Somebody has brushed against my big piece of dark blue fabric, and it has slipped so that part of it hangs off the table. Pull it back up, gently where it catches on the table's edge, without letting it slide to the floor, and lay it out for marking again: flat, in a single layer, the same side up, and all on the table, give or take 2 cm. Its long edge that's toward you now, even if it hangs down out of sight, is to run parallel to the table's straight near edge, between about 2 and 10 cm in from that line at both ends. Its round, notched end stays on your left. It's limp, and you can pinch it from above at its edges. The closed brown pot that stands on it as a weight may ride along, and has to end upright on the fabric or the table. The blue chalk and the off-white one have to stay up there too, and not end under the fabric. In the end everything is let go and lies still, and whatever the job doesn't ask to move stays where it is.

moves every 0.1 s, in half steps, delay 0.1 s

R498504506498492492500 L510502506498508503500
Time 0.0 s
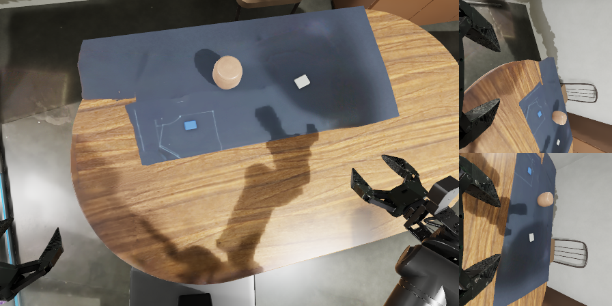C577 R610660275469557576593501537095e577618159 L414665239519561577597501476095e430594115

R497506512495486485500 L521504511494514506500
R495512523494478480492e564480501 L539504525493522507491e425492521
R492516531493474474492e574474507 L550506532493526507491e410496532
R494528527491472470488 L559514533492528509488
R492530531492472471491 L564516537492528509491
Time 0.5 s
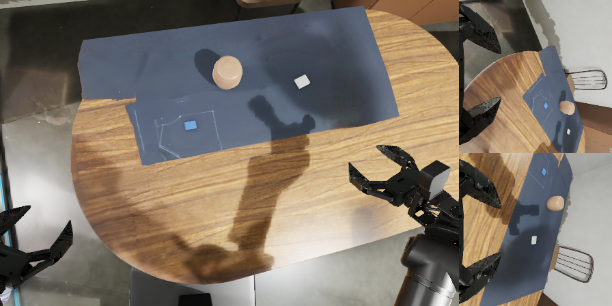C577 R609664280468566568585488552088e587615161 L422667244526567569592504461088e417594120

R496516521496482483495 L542506527495518504495
R495516523496484483493 L542508527497516505493
R495528526494478477495 L553520532493522507495
R493516522497484486500 L540510526495516504500
R498518522496484483493 L538512527496516507494
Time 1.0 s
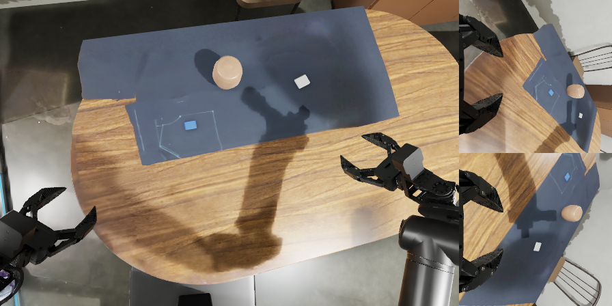C577 R607670285469575559570477567078e595612168 L434671251534573559583507445077e407599132

R496530524494476477495 L550524530492522509495
R494516520497484486500 L540512526497518505500
R499518521496484483493 L538512527497518505493
R496532524494478477494 L548526529491522506494
R495518518496484483500 L535514527497516505500
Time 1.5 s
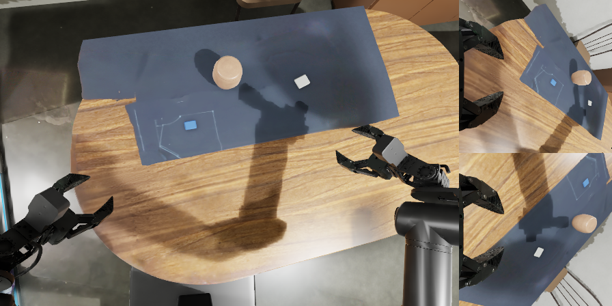C577 R607677290473582550554470579070e600609175 L444676256538579549573507432070e401603146

R497516519498484484493 L537516528497516505493
R498530522495478478495 L548530529492522509494
R496520517496484483500 L533516526496516507500
R497518519496484483494 L535516527497516505494
R498532522494478477494 L544532528492522509495
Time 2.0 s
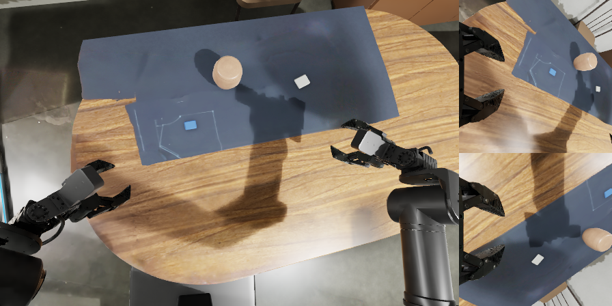C577 R606683294479588543536466587063e602607183 L453682263540583539561507421062e399607164

R495520518495484485500 L533520523494516506500
R497516519498484484493 L532518528497516505493
R500530522496476476495 L543534530493522507494
R495522516495484485500 L535522523496516507500
R498516518497486486493 L530518524496514507493
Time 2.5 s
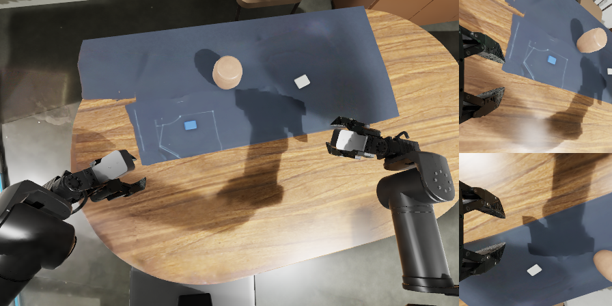C577 R605691297488592536514466593054e602605192 L463689268541587527546505412053e402610180

R501524517496482481494 L534528522494518506495
R495522516496484483500 L534524524497516505500
R495516516497486486493 L525522521496514507493
R497516512497486486494 L522520514494514506494
R495514511498486489500 L517516514497512505500
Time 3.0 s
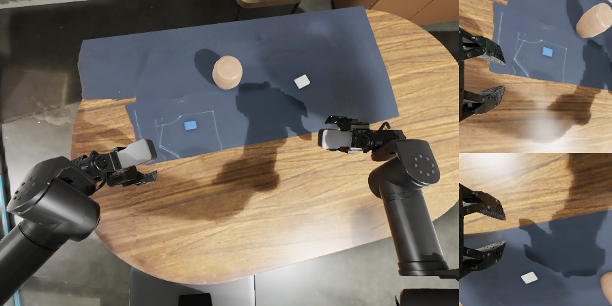C577 R605696300497595532497468595046e601604199 L470695273539591517534503406046e407611192

R496510509498488492500 L514512511498510503500
R497508508498492492500 L513510509496508502500
R497506508498494492500 L509510508498508503500
R496506507497492493500 L507508507499508502500
R497506505497492493500 L507508504498508503500
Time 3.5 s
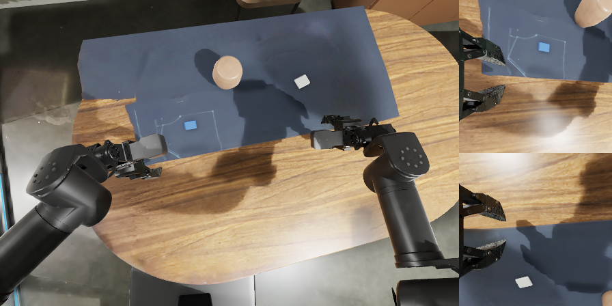C577 R605699302502596529486471595043e599603203 L473698275538592511526501403043e411611199

R498504506500492493500 L507508504498506503500
R497506505500492493500 L511508505497506501500
R498504503 L505506503
R496500502
hold
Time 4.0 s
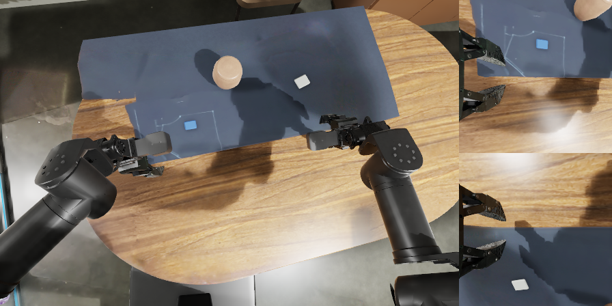C577 R605700302505596528480473594043e598603205 L475700276537593508521500402043e413610202

hold
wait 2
R499510502500500500487 L500510500500500500492
R499520502500500500487 L501520498502500501492
R499520502499500502490 L501522498501500503494
R501516503 L502520494
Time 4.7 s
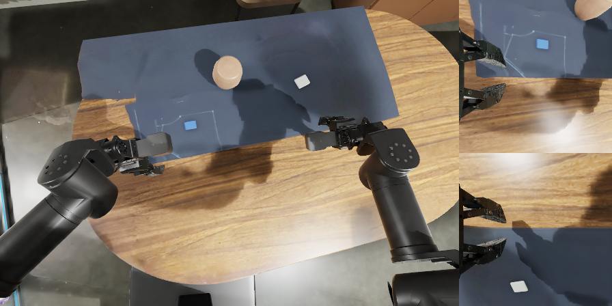C577 R605703302505596528480473594033e597603206 L475702276536593508521501402037e414611202

R501508503 L501512498
R499506502500500500495 L499510502
R499510502 L500510500
R499512502 L498512499
R497512501 L500514500
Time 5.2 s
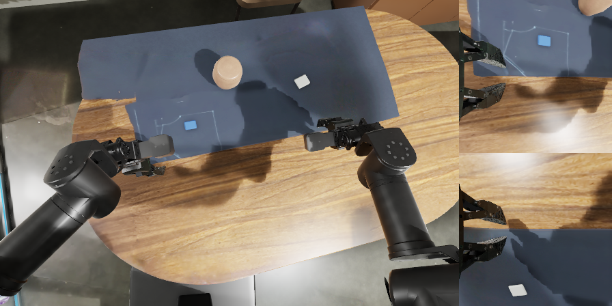C577 R605706302505596528480473594027e596603208 L475706276536593508521500402036e415611203

R499508502 L498510499
R499504502500500500485 L498504499500500500464
R499500502500500500485 L500502500500500500464
R499500502500500500477 L498502499500498500474
R499500502500500500484 L498502499500498500491
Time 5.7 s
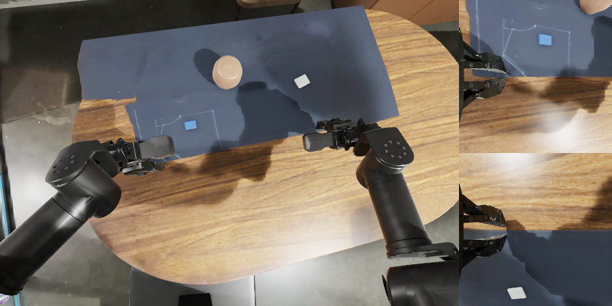C577 R605707302505596528480473594013e595603209 L475707276536593508521500402009e416612203

R497498501500500500490 L498502499500500500491
R499498502500500500490 L498500499500500500491
R499498502502500501490
hold
hold
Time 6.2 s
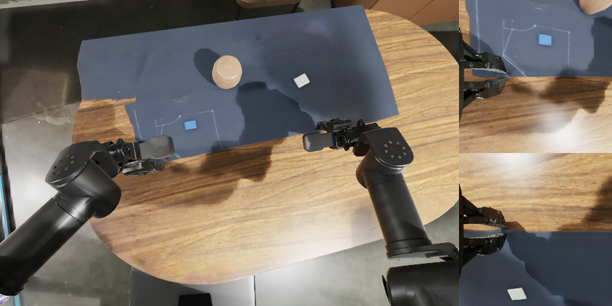C577 R605707302505596528480473594010e595603209 L475707276536593508521500402009e416612203

hold
hold
R499488497 L499488497
R500478496 L500476496
R505478489498500499490 L505476492
R509482482 L507480485
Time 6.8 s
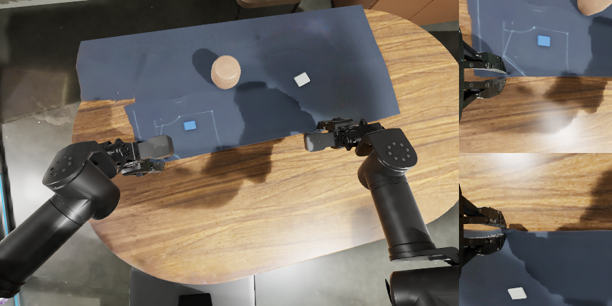C577 R605704302504596529479473594010e597603207 L475704275536593508521500402009e414611202

R511494476496500500490 L509490479499500497491
R514502471494502501490 L511496476
R516508465493502500490 L512502470
R518512457491500499490 L514506464495502497491
R518512457491500499490 L514506464
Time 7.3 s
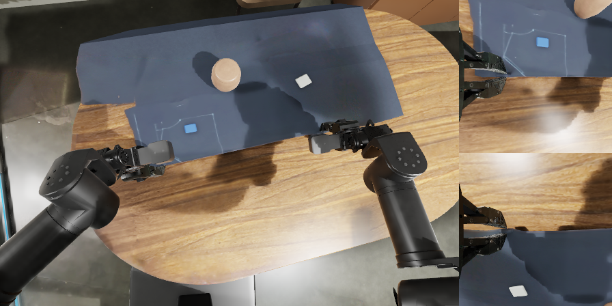C577 R605701299503596527480474594011e600603203 L476702271536593509522501402009e412612198

R514506466 L511500472
R516504465494500501490 L513498468
R518506457492500502490 L515498462499502497491
R523504446490500501490 L519500453
R524504437490500501490 L520500444498500496491
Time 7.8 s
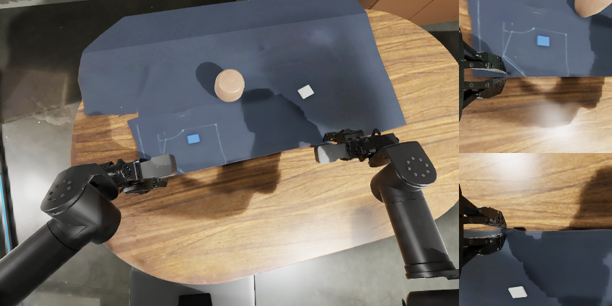C577 R608701290501597522480478596011e604602197 L478702262538592508521499402009e411613193

R526506426489500502490 L523500434
R528508420487500501490 L525500428498500496491
R522508443491500499490 L520500451
R521506442490500501490 L517500451498502496491
R522502433489500502490 L518498443
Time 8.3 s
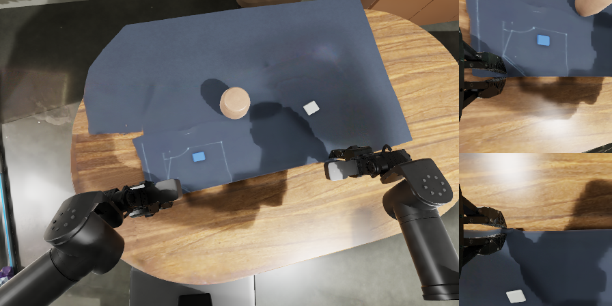C577 R612702276499599515480485597010e609600189 L483703248540592506522497402009e409614184

R523506441490500501490 L519498448
R525506440490500501490 L520500446498500496491
R526504431489500502490 L521500438499500494491
R522506440490500501490 L517500447
R523506439490500501491 L519500445
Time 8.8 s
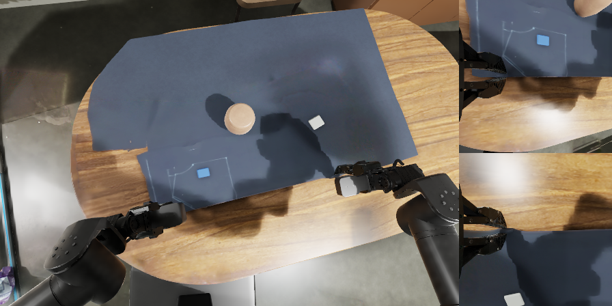C577 R617702262496600508480491598010e614597182 L487703235542591506522496402009e407614175

R524502432489500502491 L521498438499500497491
R525504440490500501491 L520500444
R523504439490500501491 L517500444498502496491
R523502431489500502491 L520500436
R523504441490500501491 L519500445498502496491
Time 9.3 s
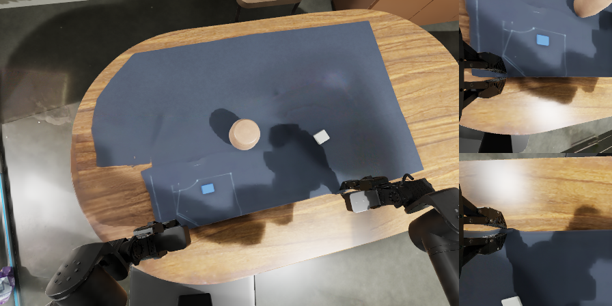C577 R620702249492600501480497598010e617593176 L490703222544590506522496402009e406613167

R525508440488500500491 L521502442496502495491
R526508431489500502491 L521502438
R525508440490500501491 L519502445
R525508440488502500491 L519502445496500495491
R521506442490502501491 L519502448
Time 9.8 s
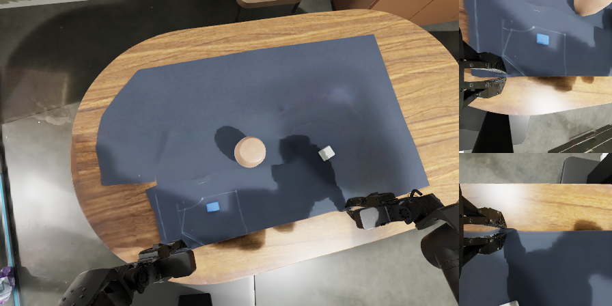C577 R624703236490599494479504598009e620589172 L494703208546589504521494402009e406612160

R523508439490500501492 L519502445
R516508460494500498492 L512500470
R516506468494500498492 L512500477
R516504468 L512500477499500497491
R517504466494500498492 L513500473
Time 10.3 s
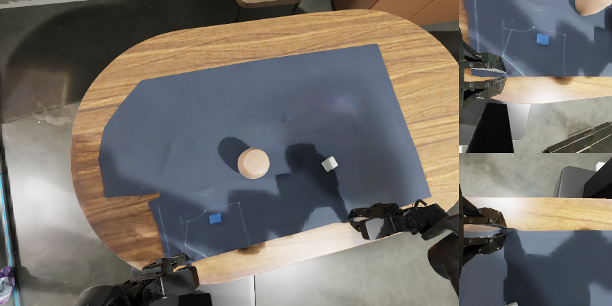C577 R627703227488599490479507598009e621587169 L497704199547588503521493403009e406611155

R513504468493500500492 L510500478
R512504474 L508500484
R510504480 L506500490
R510504480 L506500490
R510502480 L506500490
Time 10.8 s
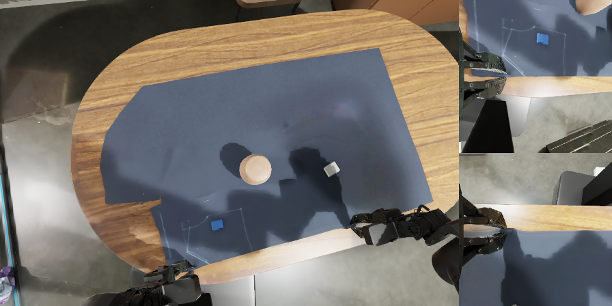C577 R628704223487598488479509597009e622586168 L498704195547588503521492403009e407610152

R511502479494500498492 L508500488
R511502479 L508500488499502497491
R510504485 L506500490
R508504488 L503500495
R506502490
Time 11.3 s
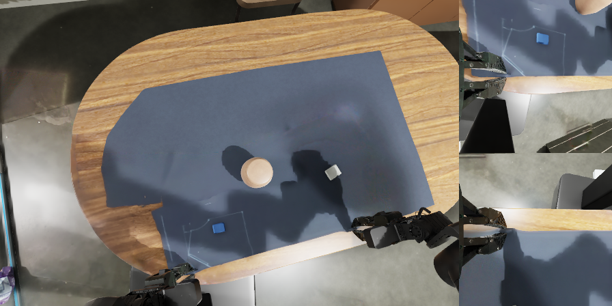C577 R629704220487598486479511597009e622585168 L499705193548588502521491403009e407610151

R505502492
R505502492
R505502492
R505502492
R504502493
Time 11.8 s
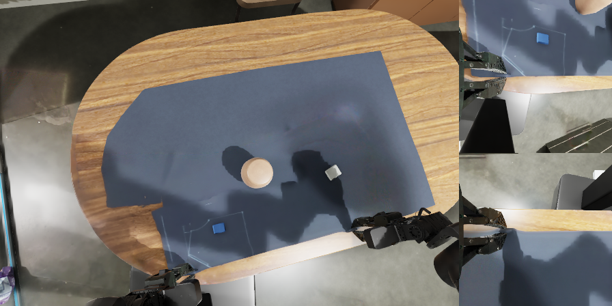C577 R629704220487598486479511597009e622585168 L499705193548588502520491402009e407610151

R505500496
R504500498
hold
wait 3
R500498500500500500514 L500496500500498500514
R500494500500500500514 L500494500500498500513
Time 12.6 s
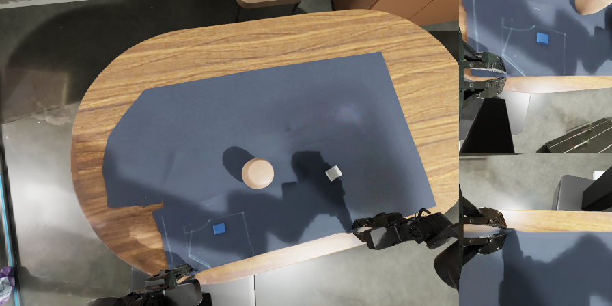C577 R630704219488598485479512597010e622585168 L499704192548587502520491402010e406609151

R503476507500500500516 L489480502500500500515
R502460516502500501509 L481468504500500500509
R503440535502500501512 L471448512502500501512
R506428547502500501509 L464432515500500500509
R507428566503500502513 L462426526501500498513
